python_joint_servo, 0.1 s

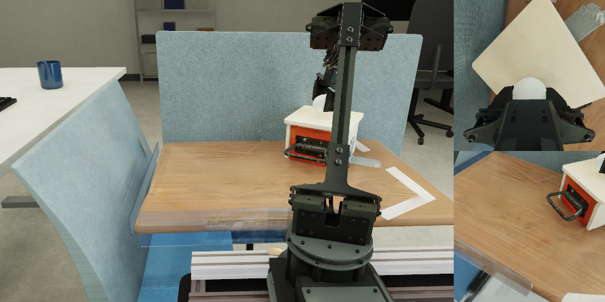R joints -16 34 -31 7 74 53, 450 -108 135, 24 9 -97, -91 -32 -25, 42. Camera -373 133 349, 93 -2 -38, -2 -100 0
arm.servo_j([-0.277, 0.599, -0.549, 0.124, 1.284, 0.917])
arm.gripper.move(0.042)

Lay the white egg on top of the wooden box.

arm.servo_j([-0.284, 0.611, -0.533, 0.125, 1.265, 0.903])
arm.gripper.move(0.000)
